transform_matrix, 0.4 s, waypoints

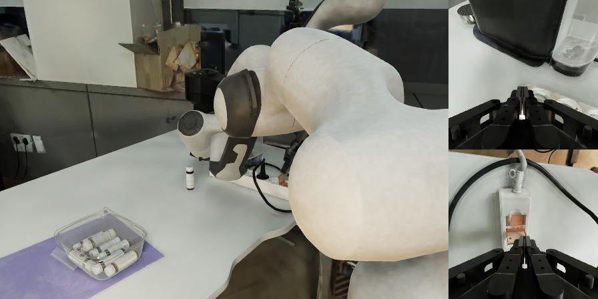R 462 -172 94, 32 27 -91, -15 96 23, 1. L 723 -134 62, 39 -67 -63, -87 -49 -1, 2. Camera -40 698 555, 60 -70 -38, -76 -65 0
right matrix: -0.937 -0.152 0.315 0.462 -0.065 0.961 0.269 -0.172 -0.344 0.232 -0.910 0.094; gripper: 0.001
left matrix: 0.306 -0.869 0.388 0.723 -0.556 -0.494 -0.668 -0.134 0.773 -0.012 -0.635 0.062; gripper: 0.002

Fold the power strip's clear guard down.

right matrix: -0.938 -0.156 0.308 0.452 -0.067 0.957 0.283 -0.175 -0.339 0.245 -0.908 0.102; gripper: 0.000
left matrix: 0.311 -0.870 0.382 0.721 -0.558 -0.493 -0.668 -0.131 0.769 -0.005 -0.639 0.054
